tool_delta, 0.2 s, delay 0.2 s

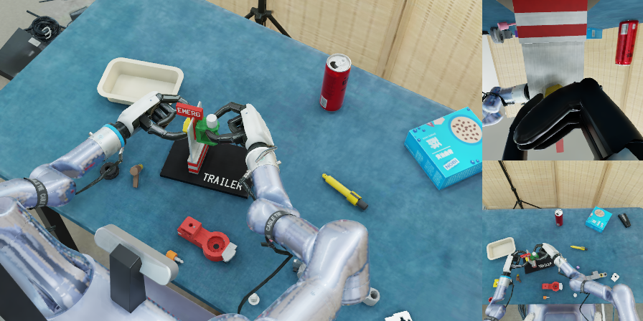R -61 982 734, -95 1 31, 31 4 95, 31, tips -23 93 114, -43 117 139, -31 76 72, -48 78 65, -63 79 55. L -114 1008 757, 98 -2 -22, 22 -4 98, 48, tips 12 89 122, 31 127 142, 28 79 84, 44 75 72, 59 76 62. Camera 1135, 0 83 55, 100 0 0

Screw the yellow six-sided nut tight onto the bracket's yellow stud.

R500501499500500500469t500500500i500500500 L495492502502506416506t500500500
